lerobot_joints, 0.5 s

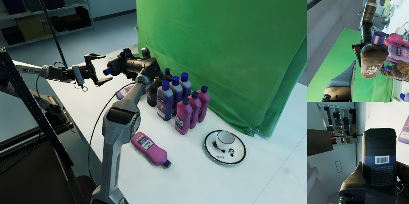R joints 31 119 -116 63 59 14, 340 133 314, -8 94 -33, 0 -33 -94, 71. L joints 2 58 -19 51 -67 36, 263 151 310, 71 -67 24, 1 -32 -95, 99. Camera -8 -550 771, 45 58 -68, 79 -61 0
{"right_j1.pos": 31.2, "right_j2.pos": 119.0, "right_j3.pos": -115.8, "right_j4.pos": 63.4, "right_j5.pos": 59.4, "right_j6.pos": 14.3, "right_grip.pos": 71, "left_j1.pos": 2.0, "left_j2.pos": 58.5, "left_j3.pos": -18.7, "left_j4.pos": 50.8, "left_j5.pos": -66.9, "left_j6.pos": 35.8, "left_grip.pos": 100}

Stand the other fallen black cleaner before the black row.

{"right_j1.pos": 31.2, "right_j2.pos": 119.0, "right_j3.pos": -115.8, "right_j4.pos": 63.4, "right_j5.pos": 59.4, "right_j6.pos": 14.3, "right_grip.pos": 30, "left_j1.pos": -12.5, "left_j2.pos": 65.7, "left_j3.pos": -27.0, "left_j4.pos": 38.7, "left_j5.pos": -57.3, "left_j6.pos": 44.1, "left_grip.pos": 100}
